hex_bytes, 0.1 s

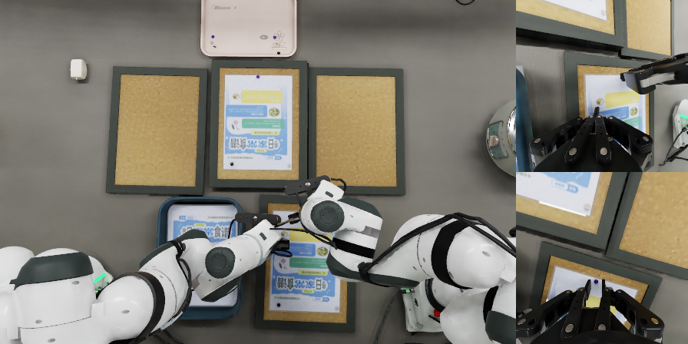R 156 1223 -12, 1 100 1, 96 -1 26, 27. L 63 1221 -90, 41 91 8, 91 -41 -5, 0. Camera 1267, 0 100 9, 100 0 0

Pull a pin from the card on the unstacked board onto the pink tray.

7FF800810800800800B4B7EE7EE816802807775FFA
